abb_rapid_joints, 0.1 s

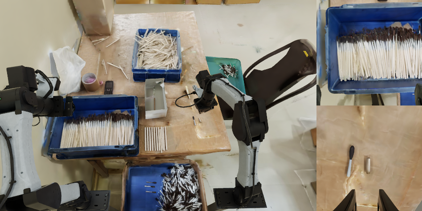R joints 15 125 101 -65 0 -2, 410 -220 91, 1 0 -100, 30 -96 0, 24. L joints 13 76 98 -84 6 11, 270 376 355, 48 0 -88, 2 -100 1, 98. Camera -112 26 950, 55 -2 -84, -2 -100 1
T_ROB_R: MoveAbsJ [14.9,125.1,101.0,-65.1,-0.1,-2.2], vmax, fine, tool0;
T_ROB_R: g_MoveTo 24.3;
T_ROB_L: MoveAbsJ [13.2,76.2,98.5,-84.4,6.2,10.6], vmax, fine, tool0;
T_ROB_L: g_MoveTo 98.1;

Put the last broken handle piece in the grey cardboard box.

T_ROB_R: MoveAbsJ [14.9,124.7,100.2,-66.1,-0.3,-2.2], vmax, fine, tool0;
T_ROB_R: g_MoveTo 24.6;
T_ROB_L: g_MoveTo 98.2;
